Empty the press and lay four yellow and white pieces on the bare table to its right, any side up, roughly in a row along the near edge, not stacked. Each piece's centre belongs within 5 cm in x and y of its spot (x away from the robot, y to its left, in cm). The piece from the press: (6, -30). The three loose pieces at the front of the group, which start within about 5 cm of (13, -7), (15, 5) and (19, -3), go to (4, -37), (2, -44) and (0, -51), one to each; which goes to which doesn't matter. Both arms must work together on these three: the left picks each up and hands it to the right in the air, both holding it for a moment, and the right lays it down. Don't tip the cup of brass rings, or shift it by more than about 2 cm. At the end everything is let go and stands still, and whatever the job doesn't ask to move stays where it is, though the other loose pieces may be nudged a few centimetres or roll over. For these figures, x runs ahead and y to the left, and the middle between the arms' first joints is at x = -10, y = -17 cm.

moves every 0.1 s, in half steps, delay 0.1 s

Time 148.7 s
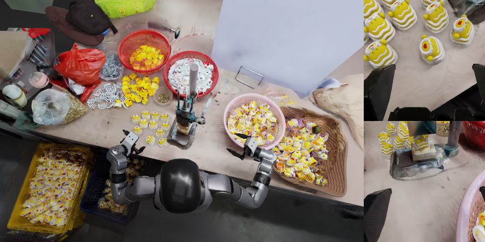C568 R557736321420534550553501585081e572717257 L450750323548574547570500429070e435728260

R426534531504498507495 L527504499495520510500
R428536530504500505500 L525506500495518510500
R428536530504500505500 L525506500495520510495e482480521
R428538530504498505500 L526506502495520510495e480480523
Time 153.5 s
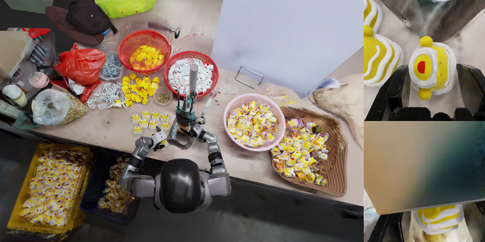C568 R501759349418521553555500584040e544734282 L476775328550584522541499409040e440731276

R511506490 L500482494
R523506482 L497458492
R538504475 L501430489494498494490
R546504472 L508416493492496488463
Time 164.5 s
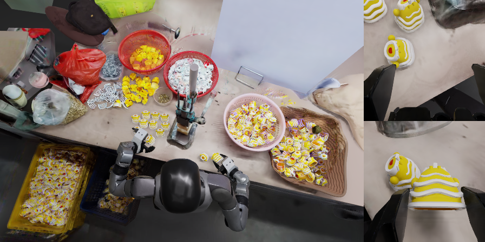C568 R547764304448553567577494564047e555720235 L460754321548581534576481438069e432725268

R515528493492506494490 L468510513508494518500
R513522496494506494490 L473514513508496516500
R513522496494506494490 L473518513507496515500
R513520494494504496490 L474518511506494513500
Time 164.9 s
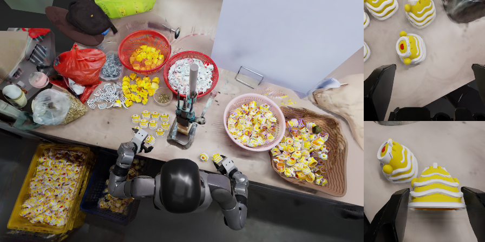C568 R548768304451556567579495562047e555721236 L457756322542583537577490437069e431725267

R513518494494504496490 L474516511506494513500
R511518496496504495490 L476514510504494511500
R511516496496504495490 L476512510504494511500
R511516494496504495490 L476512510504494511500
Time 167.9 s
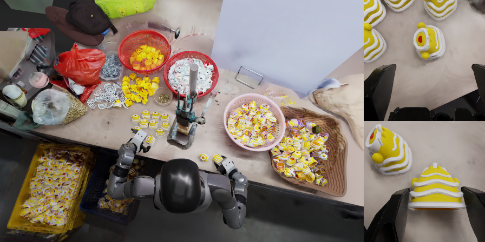C568 R549772304454558567580495559048e554722237 L453760324533584542579499439069e432725266

R499502498498500501516 L519556525
R492484513509494501500 L518558523
R492486513509496501500 L519558527
R494490508505498503500 L521554527
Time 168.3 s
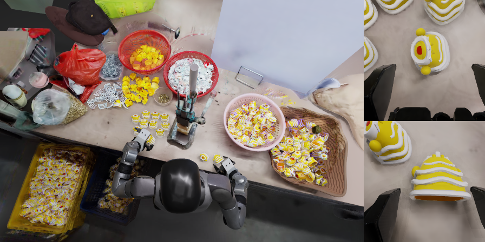C568 R550773303456561566581495559064e554722237 L457769328534584542580498439069e435728268

R496492506 L517546520
R497496503 L510528511499502503460
L506514506501502502460
L505504503501502502460
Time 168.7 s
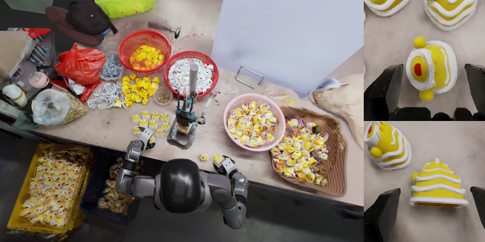C568 R550772304455559567581495559064e554722237 L459775331534585542580498439049e438730271

L502504499500500500460
L501506497498500501461
L501506497498500501461
L501506497498500501461
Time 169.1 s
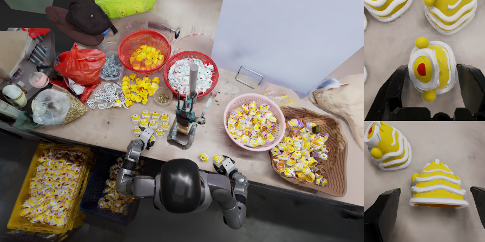C568 R550772304454559567580495559064e554722237 L459775332534584542579499439040e438730271

R503482495 L500480494
R506462492 L497454491
R504440488 L508418487495500491490
R503430491502500499500 L526394489496502480490
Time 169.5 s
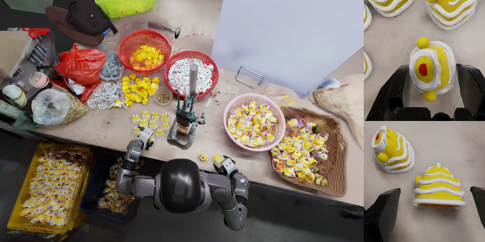C568 R550768302454559566580496560064e555720235 L458772331532586541580499440039e437729272

R482426496506496500500 L546412487489502468490
R467428502509494501500 L558440483485504461490
R446440509511490503500 L566466483483504455490
R435450513512490504500 L568474484485504454490
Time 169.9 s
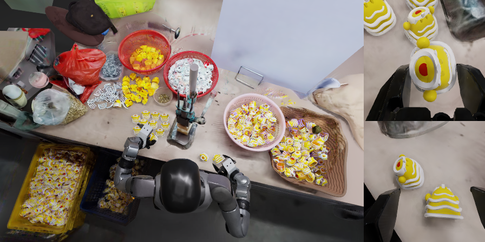C568 R546756302451556566578494562064e555715230 L465759328546581535578481440039e436728275

R427464516515486506500 L569478486485504454490
R427472514514484504500 L568478488483504455490
R434482516516482505500 L568478488483504455490
R438486516518482504500 L567480486485504454490
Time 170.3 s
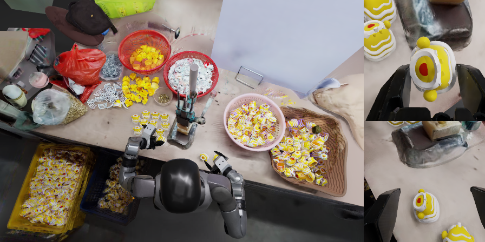C568 R532749305442547566572491569064e553716231 L478756325569568525568453443039e441731277

R446492516521480506500 L567478486485504454490
R452496514519480506500 L567478486485504454490
R454500513519480506506 L567478486485504454490
R456500512519480506506 L567476486485506454490
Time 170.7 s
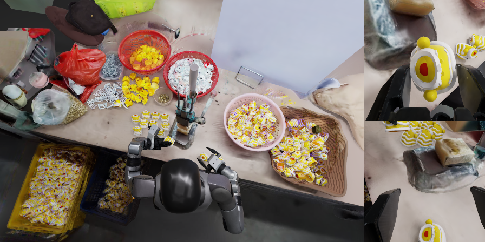C568 R524747309433536564564484575067e553720234 L489754323584551518553432449039e447734277

R459502509516480505505 L563478488486506456490
R465502507515482506500 L555478488489504461490
R470504506512486504500 L547480491493504466490
R482504502508492504500 L530482494497504478490
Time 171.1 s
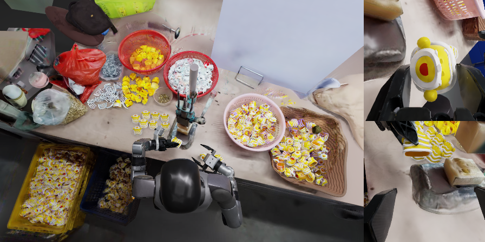C568 R518747311425528560556478580071e553724238 L498752321593534514537418456039e452736277

R484504501505492503500 L526482496498504482490
R484502503505492503500 L528482495498504482490
R482500504507494502500 L530482494498504482490
R485502501504494501500 L523484494499504484490e498500501
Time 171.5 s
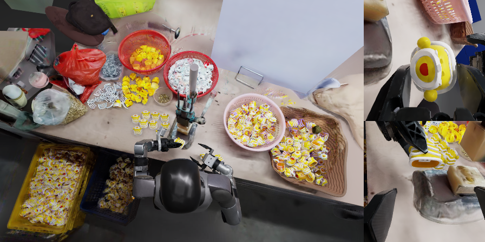C568 R516747311422525558553477581071e553725240 L501752320595528513531415458039e454737276

R485502501504494501500 L522484495499504484490e496498499
R486502502504494501500 L523482494499504484490
R488502502504494501500 L526484496499504484490
R488502502504496501500 L522484495501504485490
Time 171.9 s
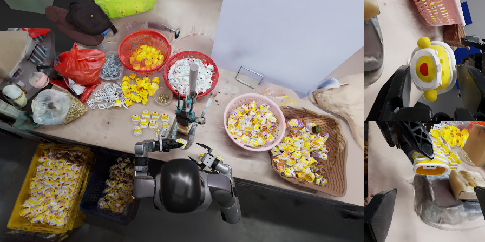C568 R514748312420523556551475582071e553726242 L504751320597522512525412461039e454737276

R492500501 L516486497503504489490
R494500500 L511484496503504491490
R496500499 L511484496502504493490
R496500499 L509484497504504492490
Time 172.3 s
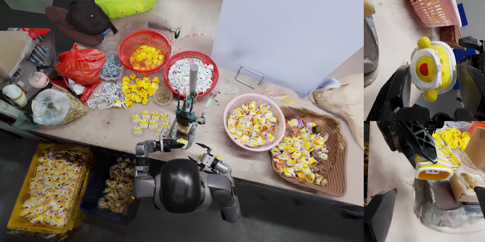C568 R514748312420522556550474582071e552727242 L504751319597520512523411461039e455737276

R496500499 L509486497504504492490
R496500499 L506488500504502494490
L503492501
L503496501
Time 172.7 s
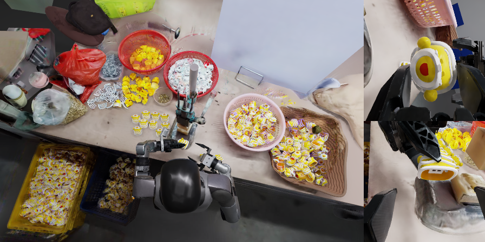C568 R513748312420522555550474583071e552727242 L505750319598518511520411460039e455737276

hold
hold
hold
R482500516
R464500531
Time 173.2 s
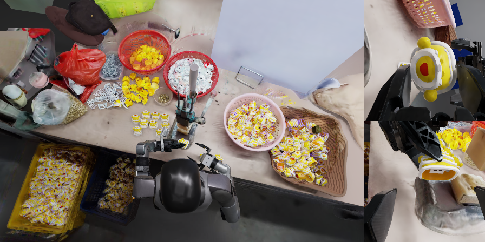C568 R512747313420521556550473582071e551728243 L506749319598517511520411460039e455737276

R453504536
R456512531
R461514523
R468516519
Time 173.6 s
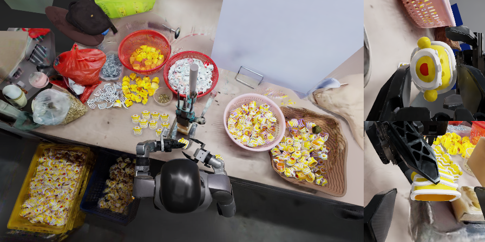C568 R505747318420520556550473582071e549731248 L506749319598517511520411459039e455737276

R480512511496500499460
R491508503498498501460
R497504499498498501460
R497502499498498501460
